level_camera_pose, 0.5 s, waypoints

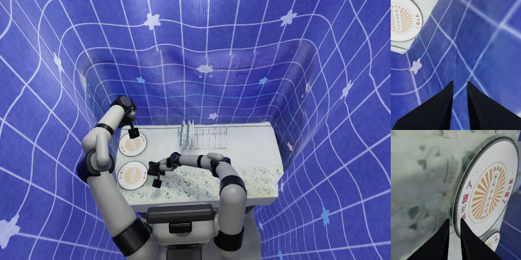R -273 1246 465, -64 76 -3, -76 -64 -4, 13. L -377 894 572, -62 78 -2, -59 -49 -64, 16. Camera 1270, 0 85 52, 100 0 0
R432811366436576497424436496013 L406724393438578498441451436016

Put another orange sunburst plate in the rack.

R428815366435576497424435496013
